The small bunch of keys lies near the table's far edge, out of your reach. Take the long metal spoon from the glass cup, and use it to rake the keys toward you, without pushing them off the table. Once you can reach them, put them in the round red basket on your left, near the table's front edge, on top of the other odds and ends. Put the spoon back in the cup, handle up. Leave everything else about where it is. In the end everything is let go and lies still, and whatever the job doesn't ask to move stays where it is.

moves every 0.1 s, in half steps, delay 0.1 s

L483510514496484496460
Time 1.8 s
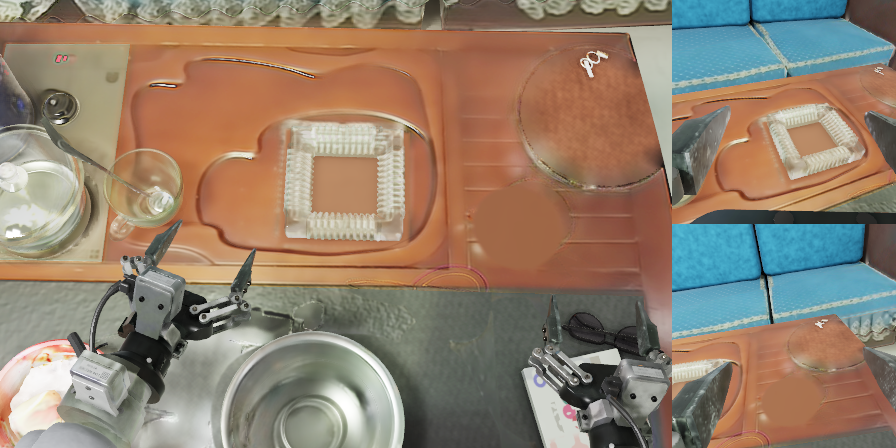C568 R569713316506526596600502493089e557689151 L469713335537528589593499462088e409689184

L469522526491470493460
L453538544486450485466e571544520
L436550557482434482485e593558542
L439554563482432480495
L439550565481432478500
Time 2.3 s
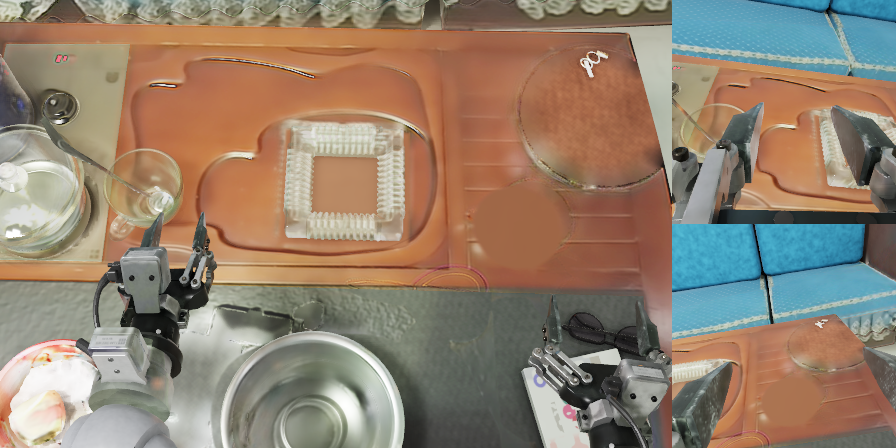C568 R569713316506526596600502493089e557689151 L455722344501536593599488504046e424698190

L435554566479430478500e570562625
L437550567482430480500e530556658
L439548571482432484500
L437552569482432484500
L443562569489456487500e502508641
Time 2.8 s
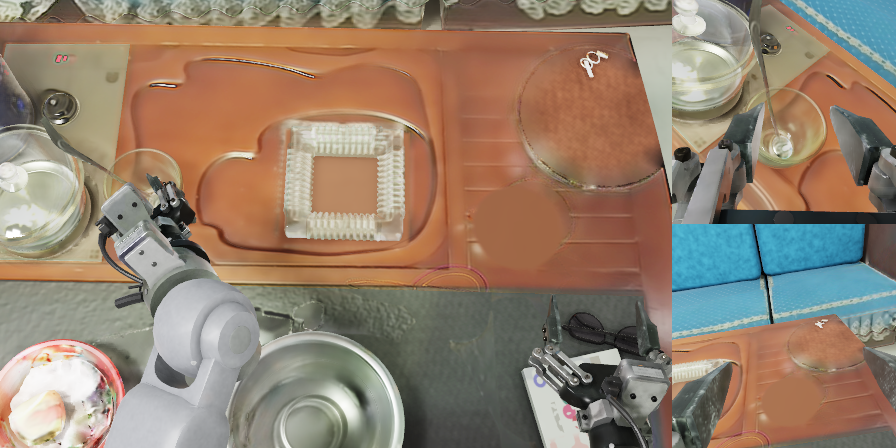C568 R569713316506526596600502493089e557689151 L438734357458554573577478560046e442711218

L445570568493478495500e468500596
L450560542496490500500
L471540527
L487522511e470496515
L492508503e471498511
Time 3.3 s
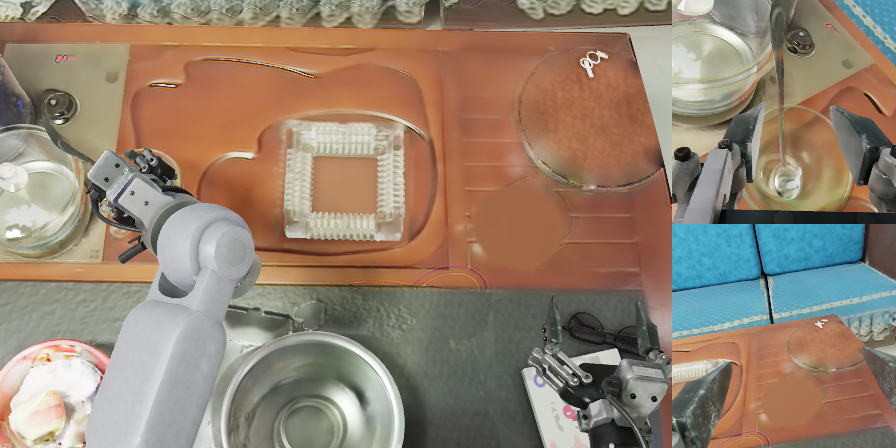C568 R569713316506526596600502493089e557689151 L427748370447560559560477577046e440712240

hold
L504500502
hold
hold
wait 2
L493508507500502502478
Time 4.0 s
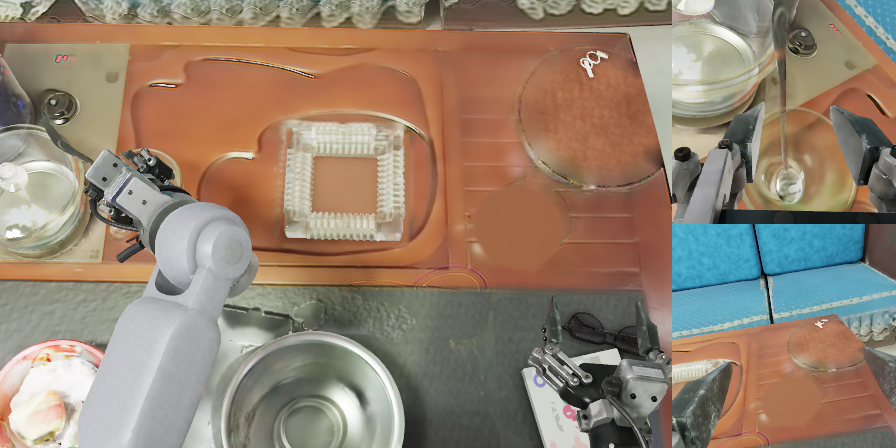C568 R569713316506526596600502493089e557689151 L427749371447560559560478577046e436711241

L484514516500502502478
L474524521498500502484e461492527
L471526525500500502495e453490533
L469524528
L477526525
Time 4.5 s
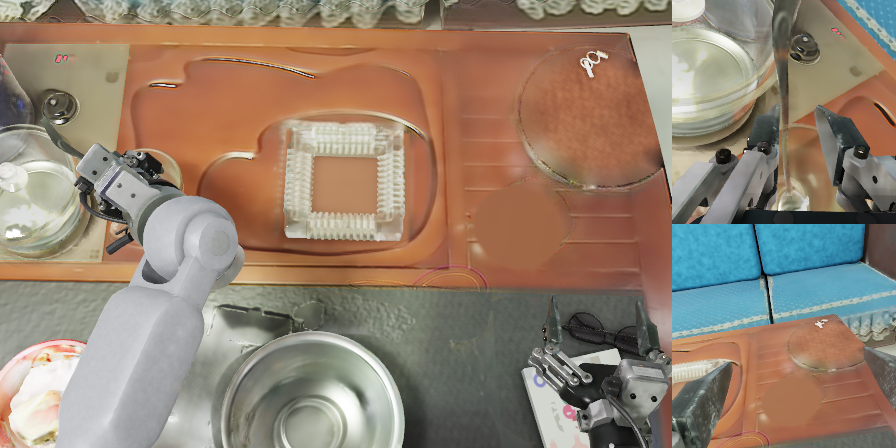C568 R569713316506526596600502493089e557689151 L422752375446559560561478576024e430710245

L480520518
L481512512e472490521
L491506505e473492515
L496498504
L504500502
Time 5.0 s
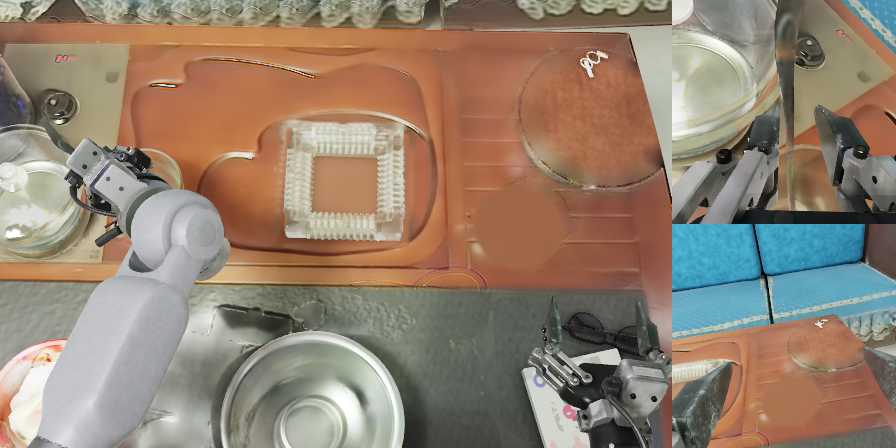C568 R569713316506526596600502493089e557689151 L418757379446559560561478576024e425709249

hold
hold
L502502500500500502476
L502502500500500502476
L502502500500500500485
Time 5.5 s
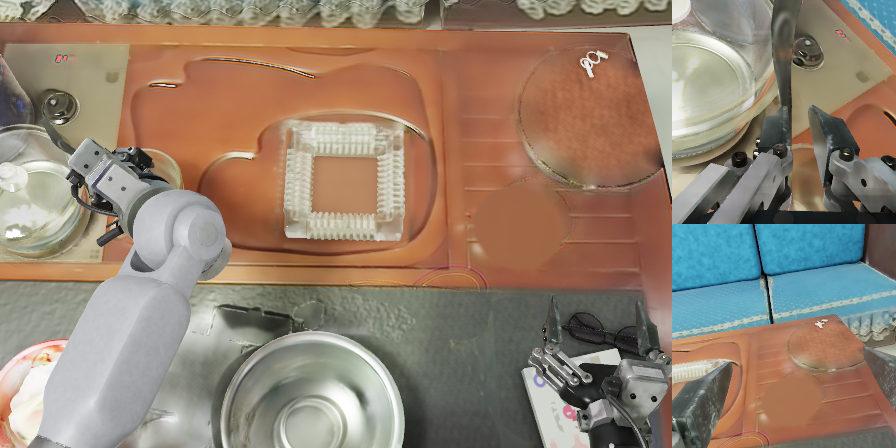C568 R569713316506526596600502493089e557689151 L418757379446559560561479576010e425709249

hold
hold
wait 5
R500500500500500500460 L500478500
R500500500500500500460 L500456500
R500500500500500500466e536492498 L500418502
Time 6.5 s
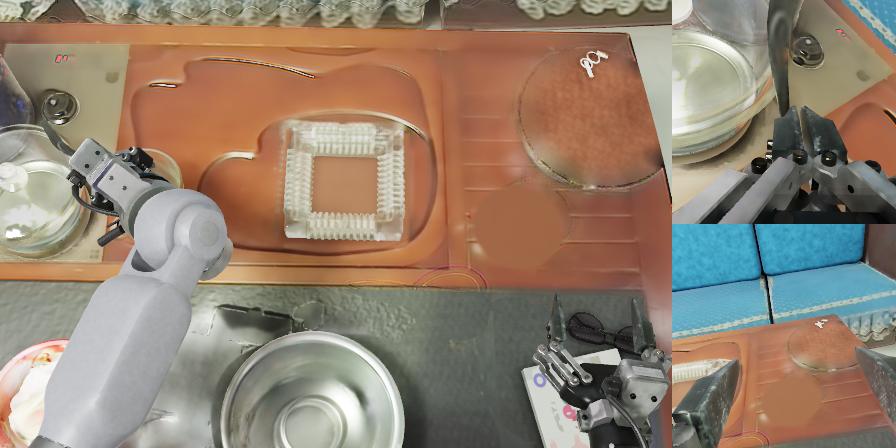C568 R569713316506526596600502493070e557689151 L418755379446559560561479576005e425708249

R500500500500500500485e546490499 L496394504
R496502498500498498495 L509384507504506504496
L521388506507510507496
L560422495513534525496
Re534492500 L596450491521556540496
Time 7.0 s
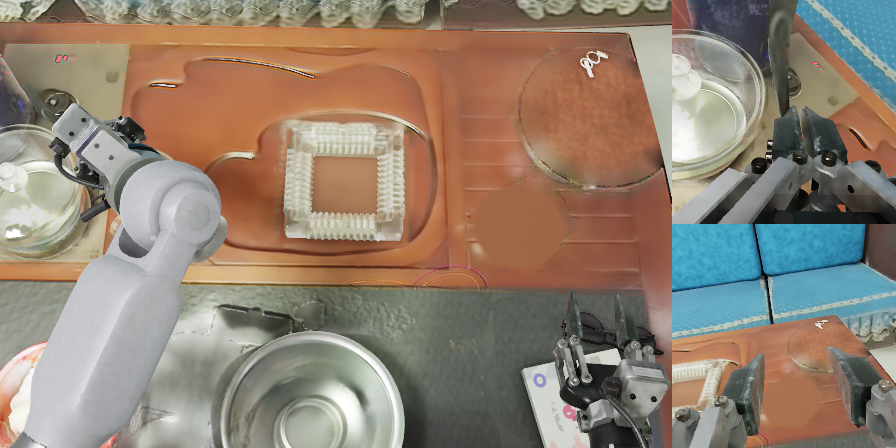C568 R569713316506526596600502493046e561688151 L421731379447555565567480572005e422707250

Re536492500 L618486475517566546496
L620486477517566546496e424478450
R489500507498494500500 L618486479517566546496e426472468
R479500514498486500500 L616494477517564544496
R457496531498470496500 L612498477519564546496
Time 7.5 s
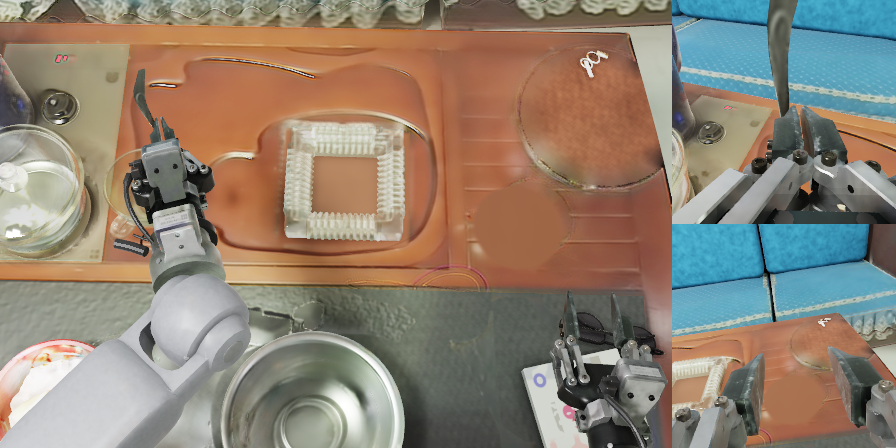C568 R567714316503527596600502496046e567687153 L450724376477524595597506522005e404702240

R442496543495458492500 L614502479519564546496
R433492552495450492500 L609512482517564548496
R428490556495448492500 L607512484519564548496
R430492558495448491500 L603518487519562546496e467464544
R428490560495446491500 L603524487519562546496e479468549
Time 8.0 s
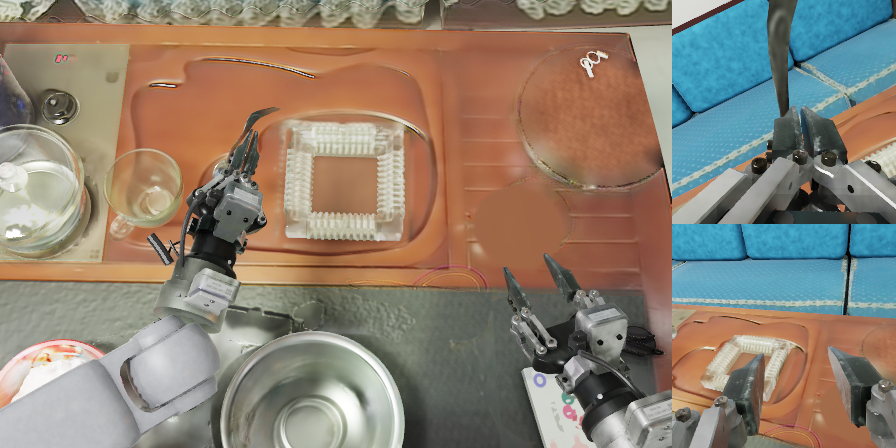C568 R549714326466533588593500536046e586690168 L480724371529507595584546471005e389691248

R433498564497456492500 L599524489519562546496
R437504567497466492500 L598524491521562548496
R443514563497482494500 L594520494521560544496
R453516564502494496500 L590520494519556542496
R462516542 L560512499515538530496
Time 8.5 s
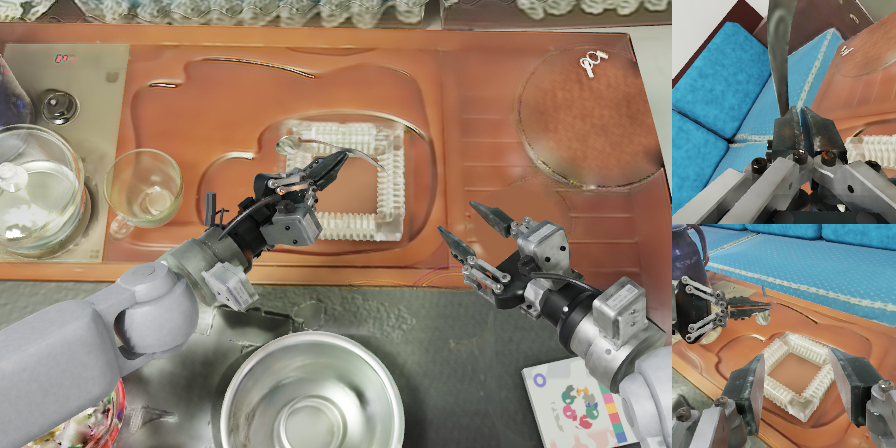C568 R532715340443538573578497563046e597694195 L507730367573513567533578448005e387684262

R479512528 L538504502510524519496
R496506515 L518508496503512510496
R503502508e513492507 L504502502e504504500
R508502503e514490502 Le503506494
R508502503
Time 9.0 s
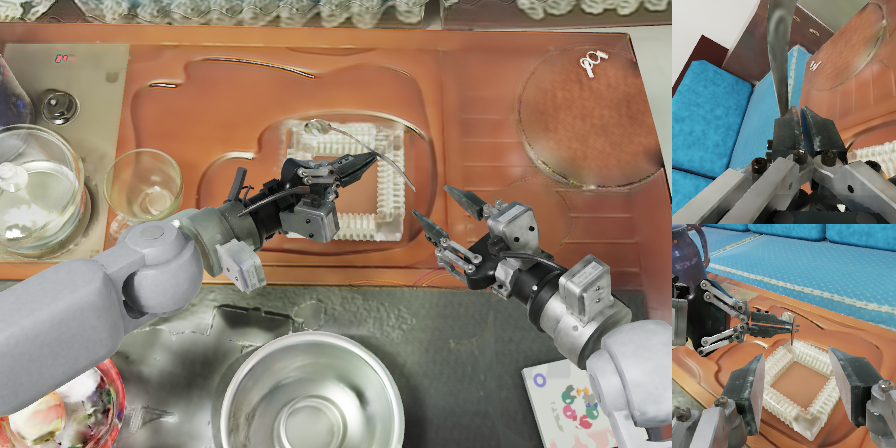C568 R527717344442537572577497563046e595697202 L514731367581519555515584449005e389682270

R508502503
R508500501
R506500501
hold
hold
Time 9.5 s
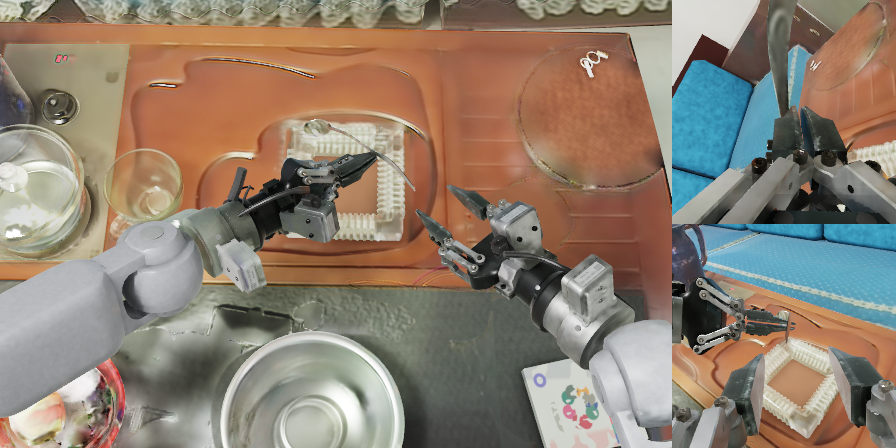C568 R528717345443538573578497563046e596696202 L514731367581519556515584449005e389683269

hold
hold
R489504509504498496480
R476508519507496489480
R467514528507496489486
R463516532505496491500
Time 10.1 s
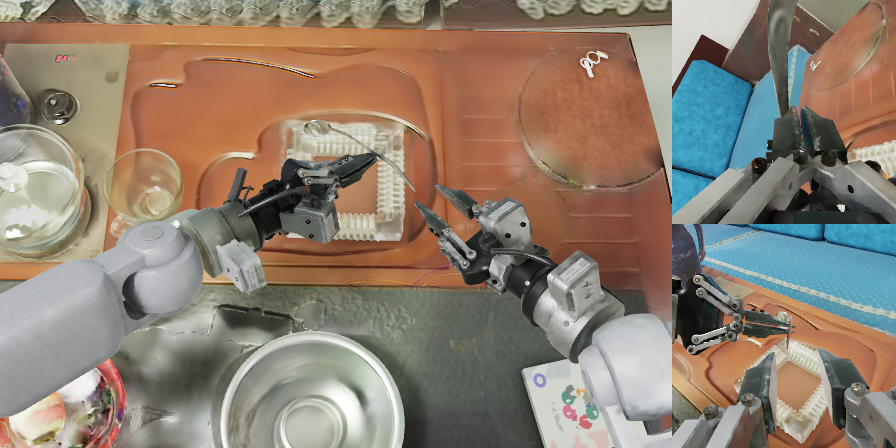C568 R525718347443538573576491564029e595697205 L514731366581519556515584449005e389683269

R468518534
R470518534
R479514527
R486510518
R495504509
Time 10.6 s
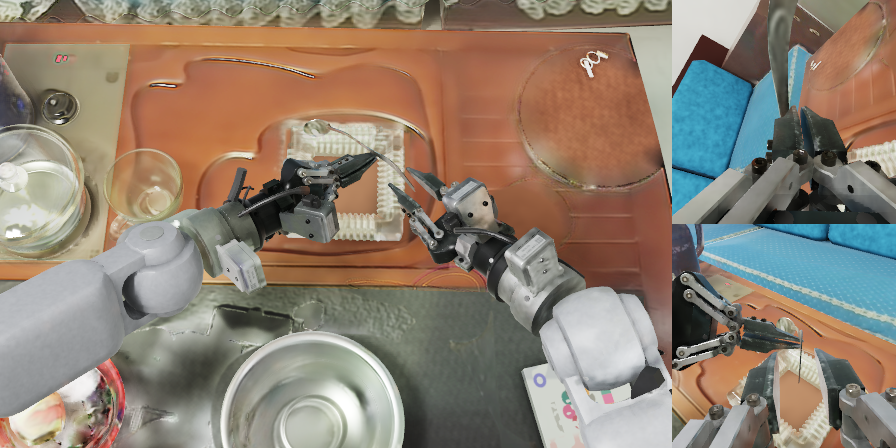C568 R518722354443539573575488565027e592699212 L514731366581519556515584449005e389683269

R498502504
hold
hold
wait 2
R500502500500500500473
R500502500500500500473
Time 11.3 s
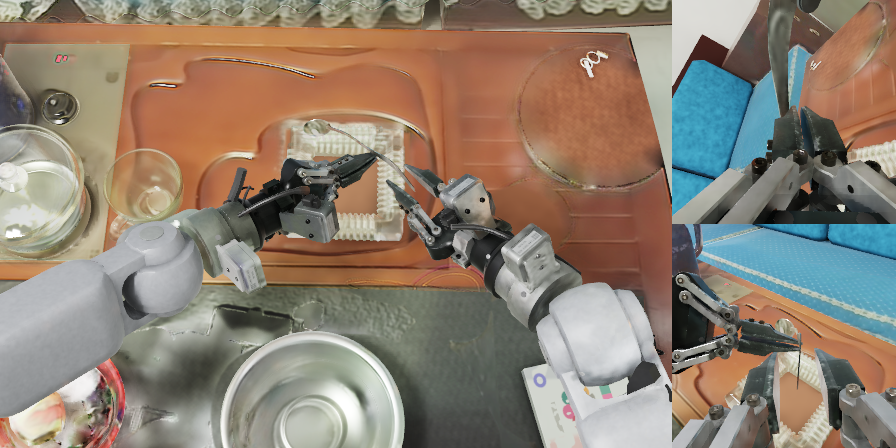C568 R518722355444539573575488565022e591700213 L514731367581519556515584449005e389683269

R500502500500500500483
hold
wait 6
L500500498500500500540
L500500498500500500540
L498500498500500500540
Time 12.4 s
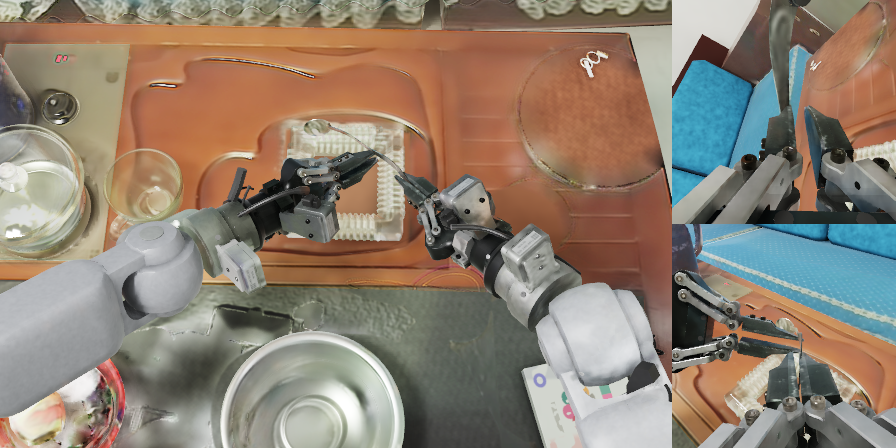C568 R518723355444539573575487565005e591700213 L514731367581519556515584449010e389683269

L498498498500500500540
R515502508502502496495 L487496491500500500527
R532506519503506492495 L478494484500500500516
R575514544506516483495 L461490474496498496505
R608520563509522477495 L454484467493498495500
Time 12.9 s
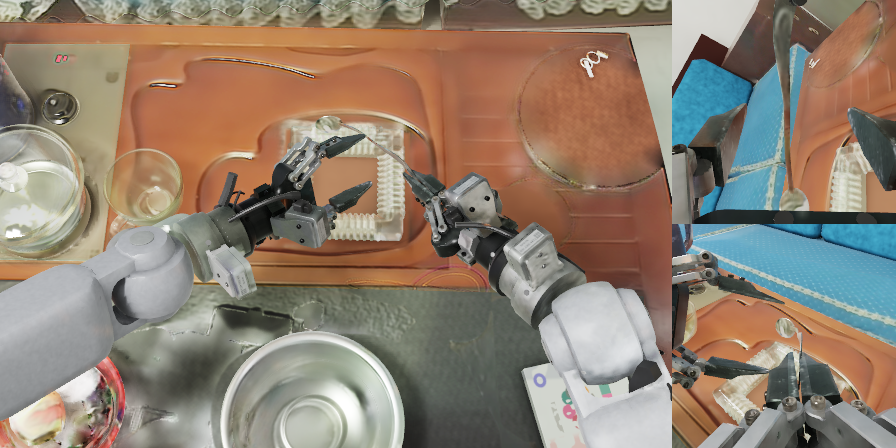C568 R523724358448540575577483562005e591699214 L510731364581519556515584448069e386681267

R627522574511524473495 L465488472476494487500
R631524576511526471495 L480490482461490476500
R631524576511526471495 L488488485459490472500
R629526574511526471495 L485492488459490472500
R625530575511526471495 L485492488459488474500
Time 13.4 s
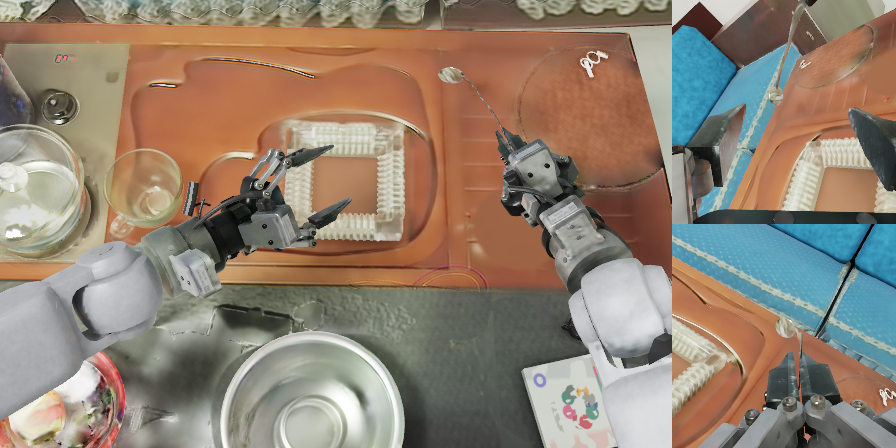C568 R551730374474542587581461543005e593698219 L504729359580521556531566431070e380677262

R623532575511524473495 L485492488457488475500
R621542573508520477495 L486492485457488475500
R623550571506518481495 L485492488459488474500
R618556567504516483495 L487492487459490474500e491500477
R612558564504514485495 L487492489461490476500e493502477
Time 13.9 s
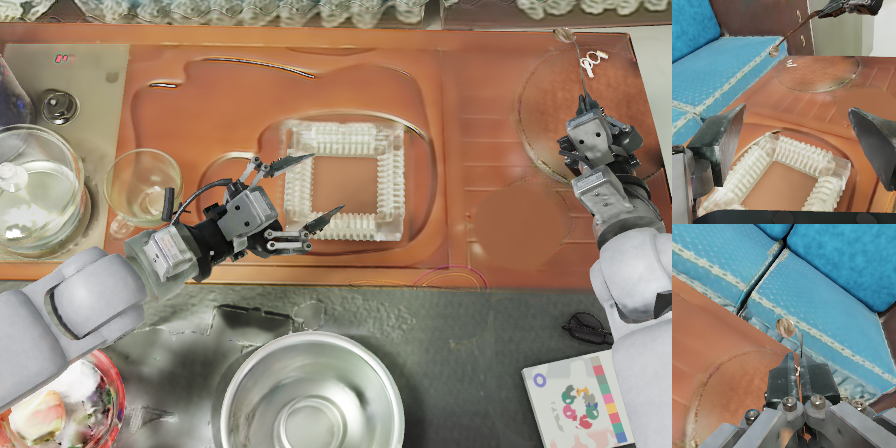C568 R585740393502536593576438522005e590697232 L499728356579525556552521417070e377675258

R582544547503510490495 L489492495474492483500
R556530530499508492495 L493496495485496490500
R524510517 L496498498491498495500
R507500509
R498496504
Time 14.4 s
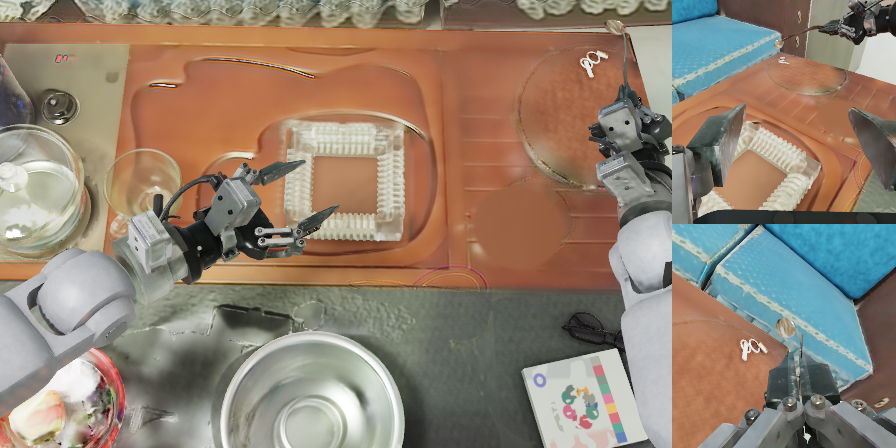C568 R600748401511534593572433516005e587694243 L497727355579526555557500418070e376675255

R498496502
R498496502
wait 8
R498512498
R496524498
R494538497
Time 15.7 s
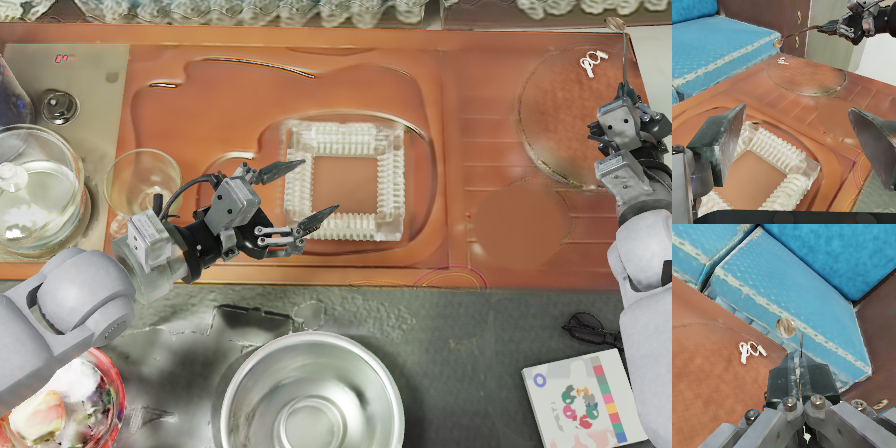C568 R600748402511533594572433516005e587694244 L497726355579526555557500418070e375675255

R495542494
R495536491
R494530487
R487518473
R477516458
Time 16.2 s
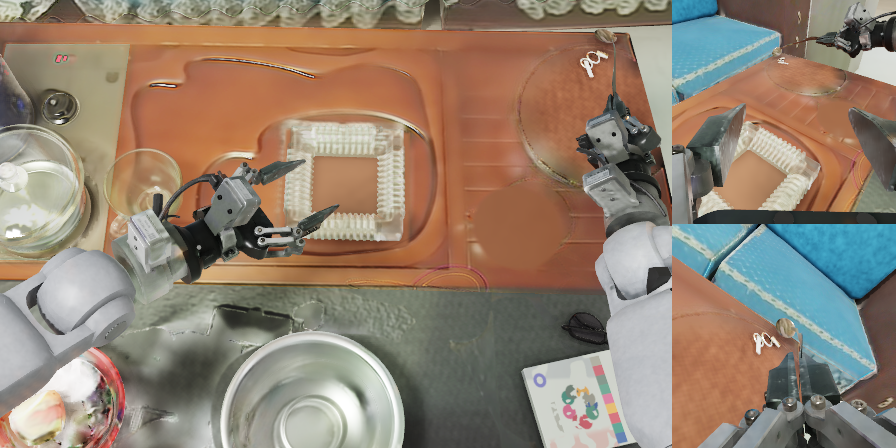C568 R598755400511533594572432516005e584695244 L497726355579526555557500418070e375675255

R468508445
R463504436
R460504428
R458506426
R468506443
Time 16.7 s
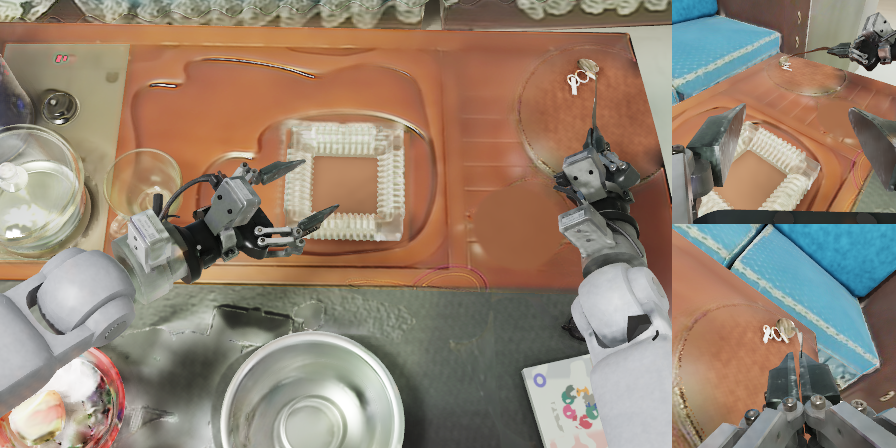C568 R590756389511534594572432516006e586699231 L497726355579526555557500418070e375675255

R477504460
R494504479
R501504490
R506504495
R506504495
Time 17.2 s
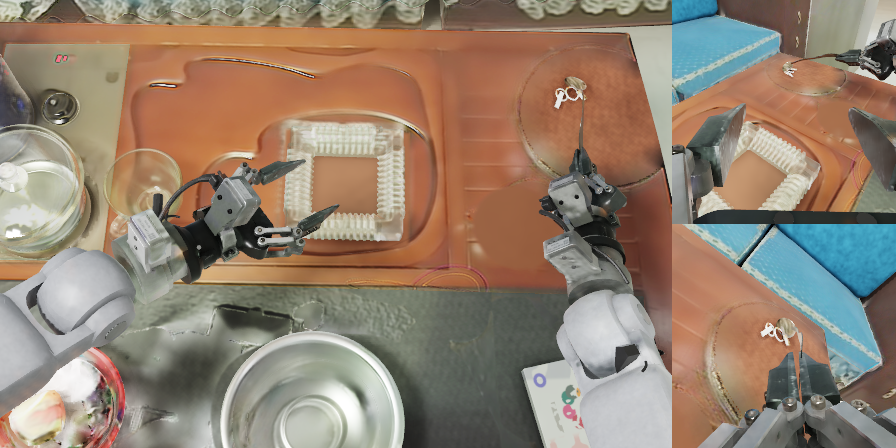C568 R585756381510533594572433516006e586701223 L497726355579526555557500418070e375675255

R504504498
R502504498
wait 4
R491502489
R477502478
R463500456
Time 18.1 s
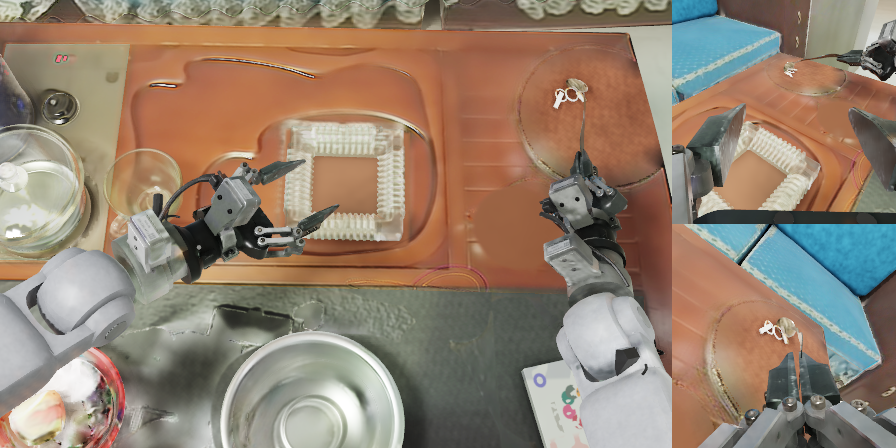C568 R585756380511533594572433516005e586701223 L497726355579526555557500418070e375675255

R453500439
R450500431
R450500431
R462500448
R472500465
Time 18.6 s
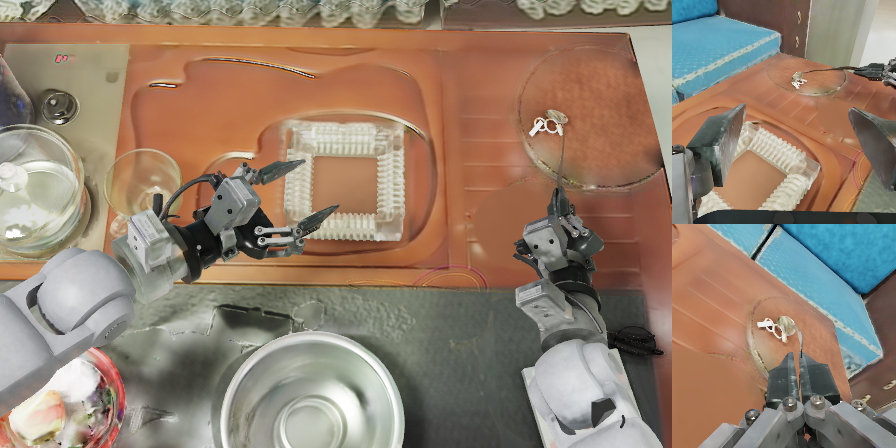C568 R576756366511534593572433515005e586702210 L497726355579526555557500418070e375675255

R486498485
R491498495
R496498500
R496498500
R496498500
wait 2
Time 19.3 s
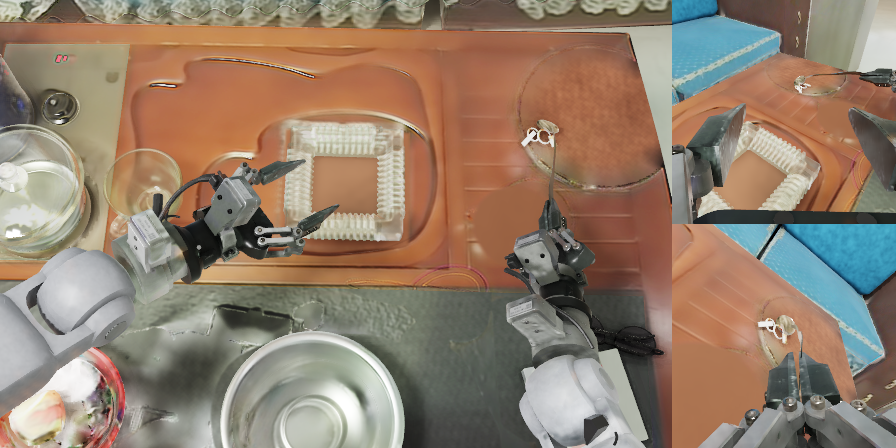C568 R573756362511534593572433516005e586702206 L497726355579526555557500418070e375675255

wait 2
R489500491
R480502482
R463504458
R453502439
R448504427
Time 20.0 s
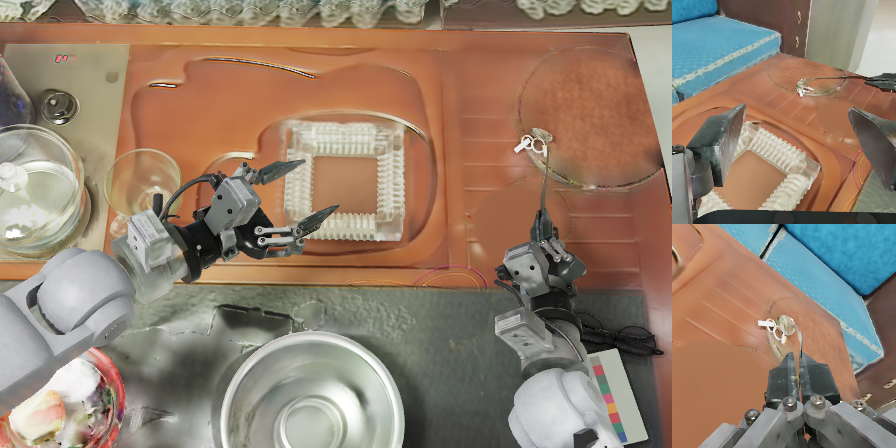C568 R568756356511534594572432516005e585703202 L497726355579526555557500418070e375675255

R452502427
R466502445
R476502462
R490502481
R495502492
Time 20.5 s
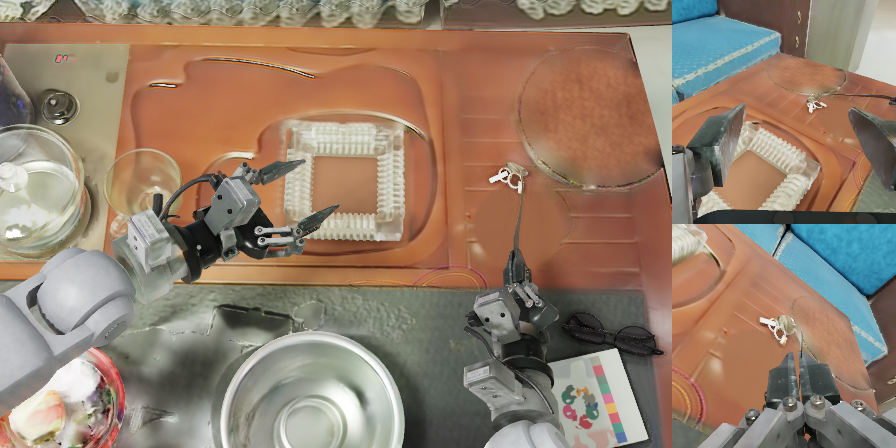C568 R559757344511534594572433516005e583702192 L497726355579526555557500418070e375675255

hold
hold
R491500489
R482500480
R468500461
R460500448
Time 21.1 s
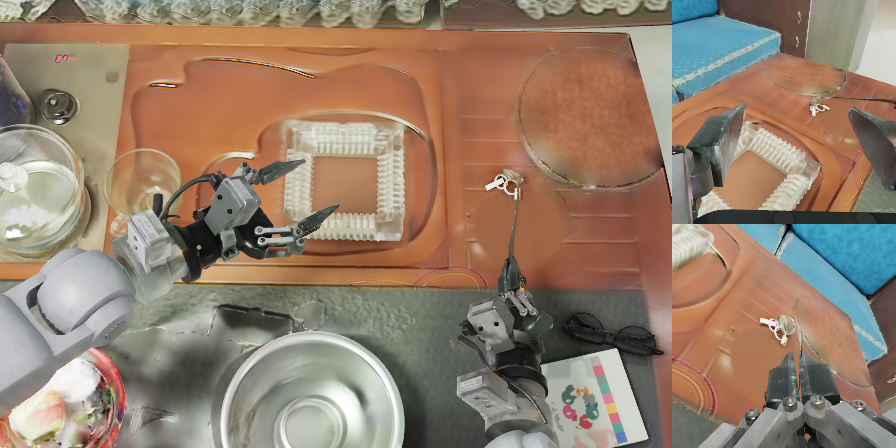C568 R557756340511534594572432516005e583701190 L497726355579526555557500418070e375675255

R453502435
R452502431
R450502427
R452502427
R452502429
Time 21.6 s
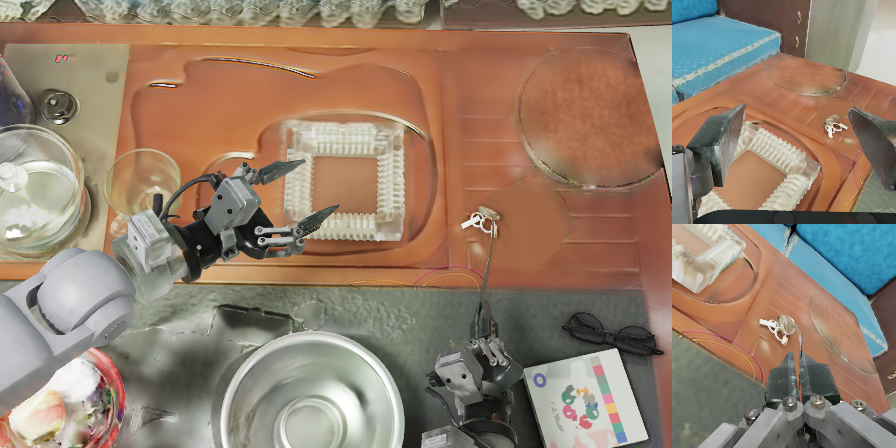C568 R548756327511533594572432516005e580699180 L497726355579526555557500418070e375675255

R454502433
R464502450
R476502464
R490500483
R495500492
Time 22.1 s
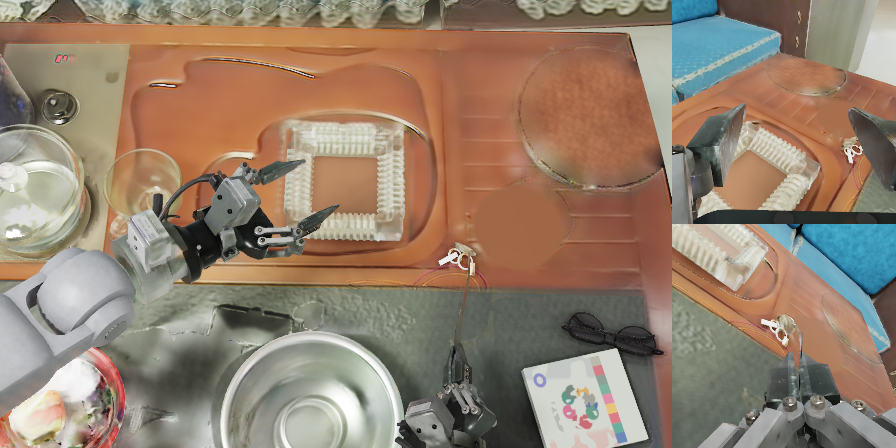C568 R539757312511534594572432516005e578697172 L497726355579526555557500418070e375675255

hold
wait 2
R505490508
R510480515
R516454520502500502496 L510506499499508508500
R525432523 L520514498498514514500
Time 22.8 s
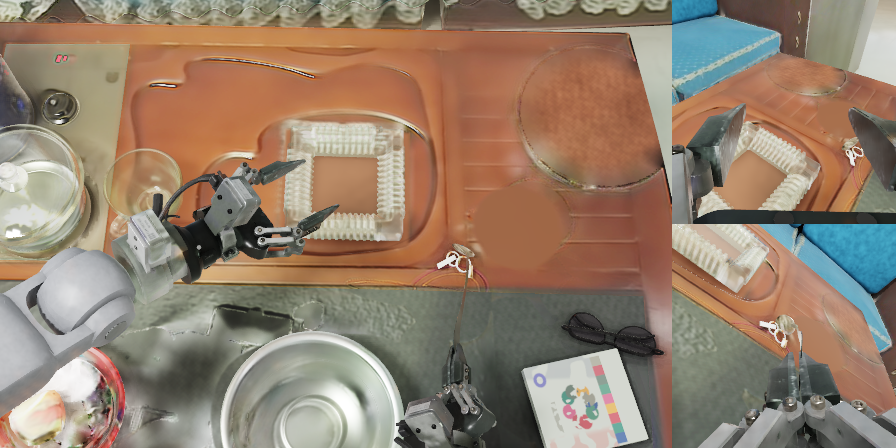C568 R539755313510535593572433517005e579696171 L498727354580527554556500417070e376675257

R559426524504508532495 L540526502497530530500
R591432520505516560495 L560542497495544543500
R621430521507518566495 L573536504495552547500
R625434520507518566495 L575542506496554551500
R623438519505518560495e512468466 L575544508496554553500
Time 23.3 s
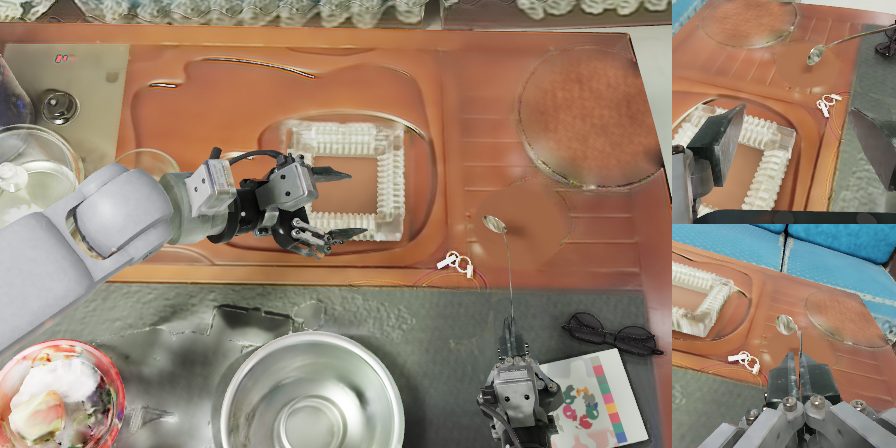C568 R555740318504536593595470508005e586689166 L511737351579556523522509403070e387674275

R617440517504518558495e503478473 L573544508494554553500
R588452514507514542495 L569550508494554555500
R564466511505510524495 L563556509494554555500
R529486505501504510495 L553578508498530534500
R516494502 L545598509502508514500
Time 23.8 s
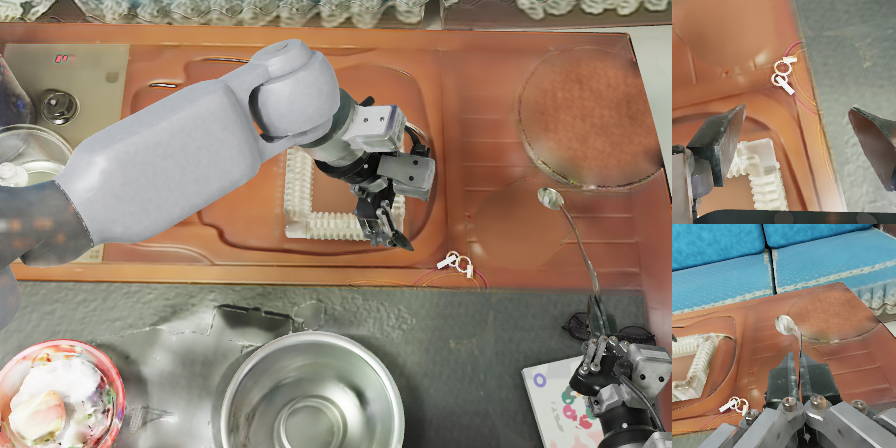C568 R575730321500534594600508497005e587685161 L530749349549586486471502404070e421667305

R504498502 L516594498499500508500
R504498502 L513564491
R504498502 L506526501
R504498502 L500514500
L500504500
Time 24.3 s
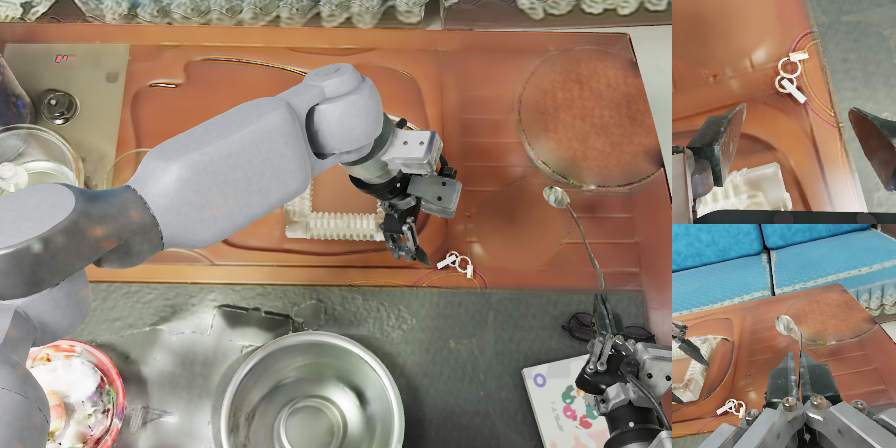C568 R576730321500534594600508497005e587684161 L535763349544588486469500405070e435670306

hold
hold
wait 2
L512518497500500500482
L521536494500500500482
L529556487498500500486
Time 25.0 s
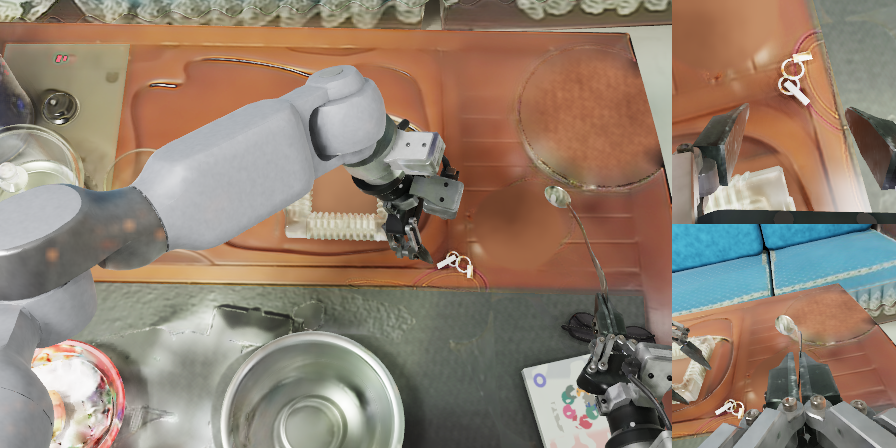C568 R576730321500534594600508497005e588684161 L537765349545588486469501405061e437671306

L529564489
L521558492
L513546494
L506530499
L504520500
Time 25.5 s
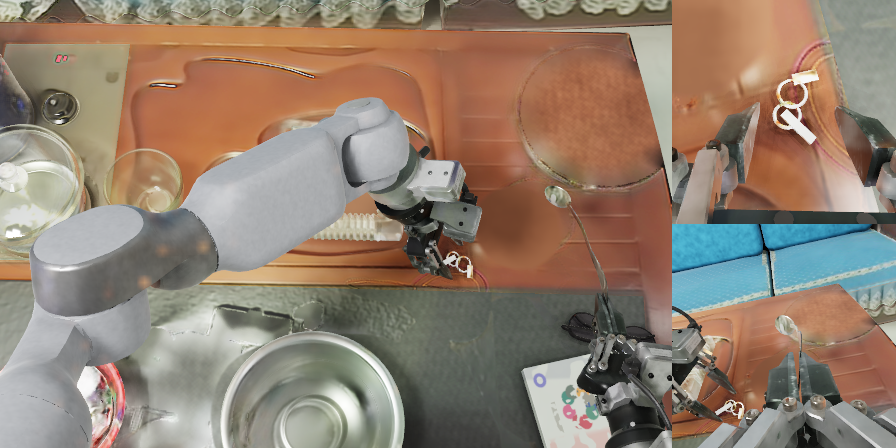C568 R576730321500534594600508497005e588684161 L543778347545588485468500405052e448675303

L500510500
L498506500
hold
hold
hold
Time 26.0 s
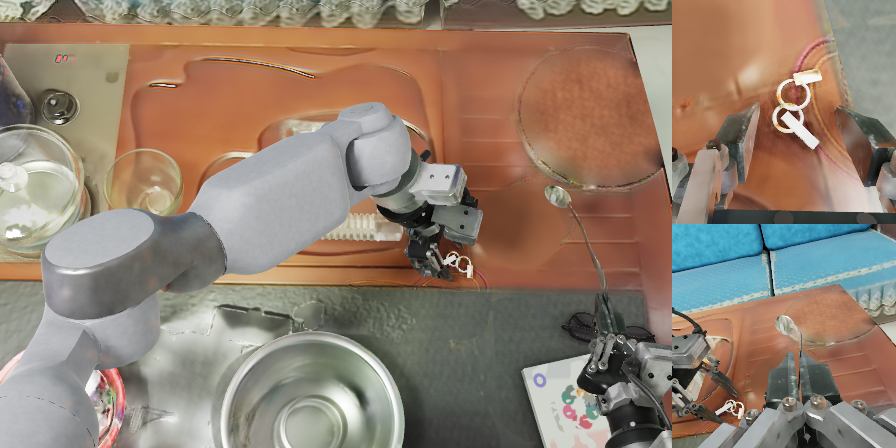C568 R576730321500534594600508497005e588684161 L544780347545588485469500405052e450675303

hold
L500500500500500500460
L500500500500500500460
L500500500500500500460
L500500500500500500470
L500500500500500500470
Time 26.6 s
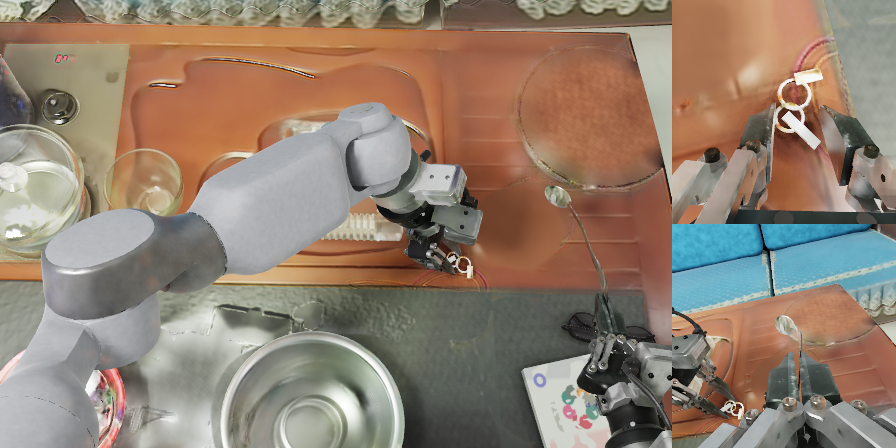C568 R576730321500534594600508497005e588684161 L544780347544588485469500405031e449675303

L500500500500500500470
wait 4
L498480500
L496458500
L491422505
L489396505
L461396494504486496490
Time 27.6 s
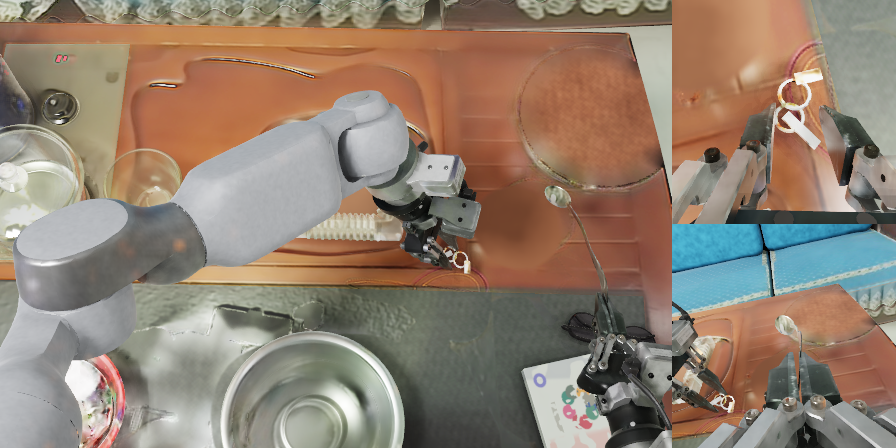C568 R576730321500534594600508497005e588684161 L541771347543589485469499405031e441673304

L433408479503470494490
R485498506496500504495 L403434456503460492490
R469494513493500507495 L399442443503458490490
R427482530487502513495 L392448437503456490490
R396476544482502520495 L393448443503454490490
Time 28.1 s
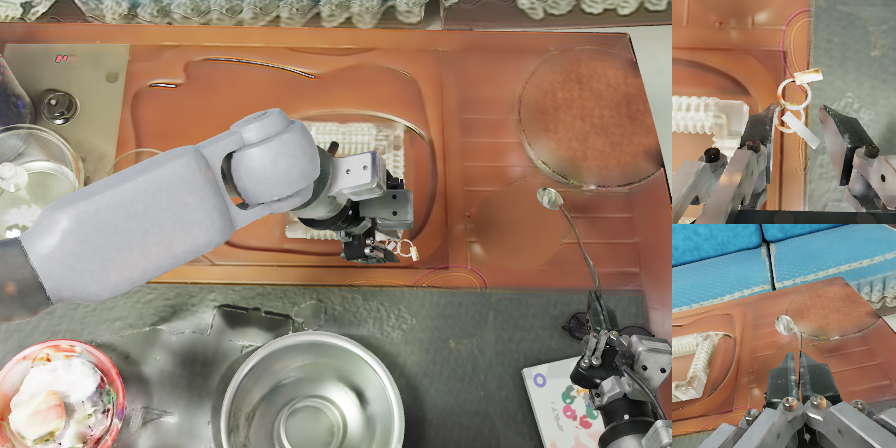C568 R573730322500539592599511495005e585688164 L519753342550587504503503400031e406672294

R369462557481502524495 L383454445506456495490
R368458561481502524495 L383458443504458496490e381430421
R360454564483502526495 L384466436504456496490e392446401
R364458563481502526496e470554646 L382474437503454494490
R362462560479502528495e510530664 L386484432501452492490
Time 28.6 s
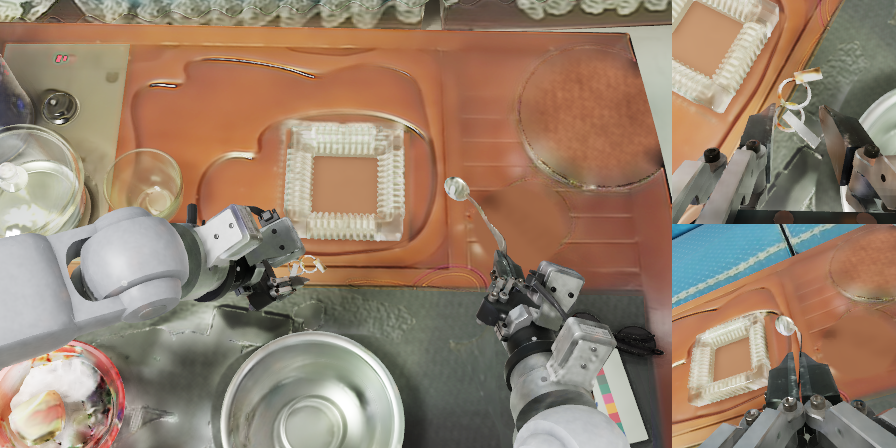C568 R544726334494558582595529487005e568705186 L488744332547583530546506412031e374654276

R370468559480500518495 L382494437501450492490
R363472555478500521495 L384506434501450494490
R355476550477500525495e414510634 L382514435501450494490
R360480546479502525495e411498621 L384520430501450494490
R360484542477502525495 L379524429499450494490
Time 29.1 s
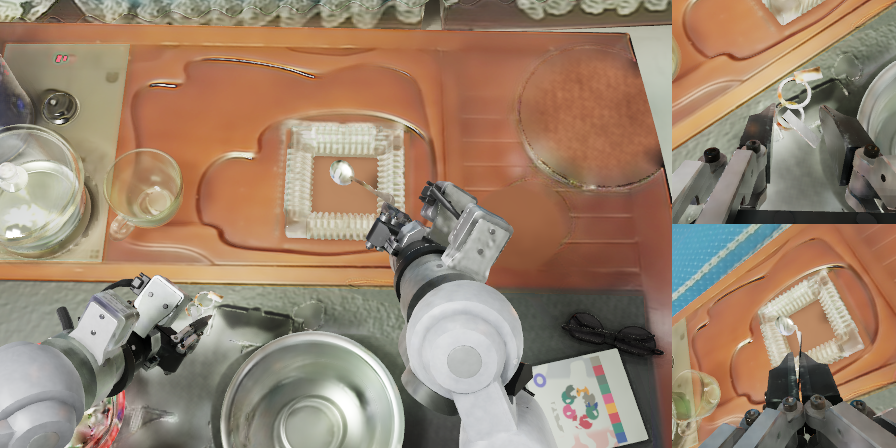C568 R511721346483571568586544475005e559709222 L457744319533578553582504443031e360638254

R359492536474500523495 L381524429499450494490
R361492536476502523495e513452639 L376526433499448494490
R367496535476502519495e534434643 L386534436498466496490
R373498536478500517495 L393542439498484500490
R381498535478500517495 L417536461498494502490
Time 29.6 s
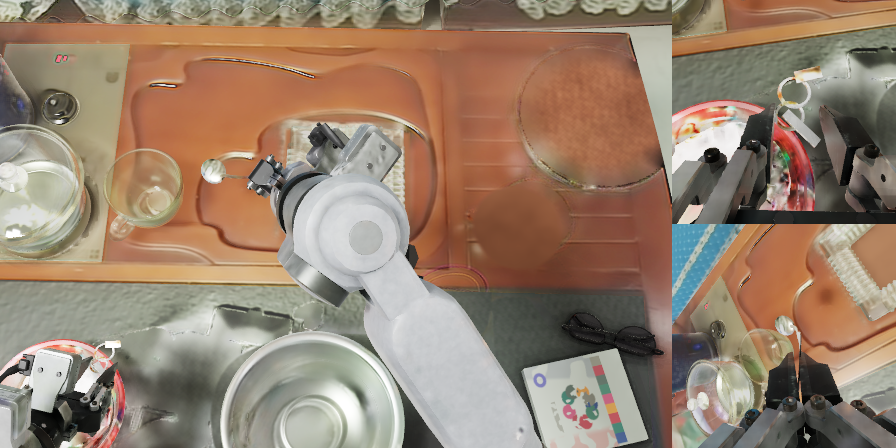C568 R479720352468579552574555462005e553702249 L431749306516576563597499476031e357625248

R383498531480500516495e525390632 L443528472
R423498529487502508495e524402604 L473510491
R462502524494500501495 L485504496
R483504510
R492504501e506482515
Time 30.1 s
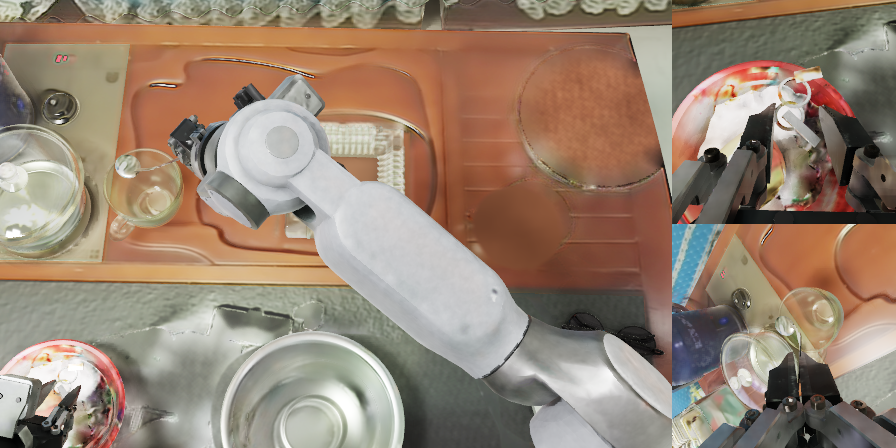C568 R455719359457581540566558452005e557681275 L419754300514577563598500479031e357621247

R496502496e505486509
hold
hold
R498502496
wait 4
R500526498 L500520500
R500552498 L498540502
